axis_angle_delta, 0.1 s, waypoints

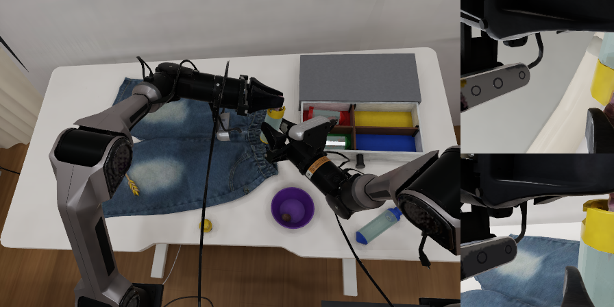R 374 20 187, 77 63 -12, 54 -73 -41, 35. L 401 12 248, -6 -97 -25, 87 8 -48, 15. Camera 1 1 856, 41 15 -90, 5 -99 -14

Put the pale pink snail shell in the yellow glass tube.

right position: 0.1 0.1 0.0; rotation: -0.81 0.08 0.58 0.3; gripper: 0.0
left position: 0.0 0.0 0.0; rotation: -0.03 -0.96 0.27 0.9; gripper: 2.9
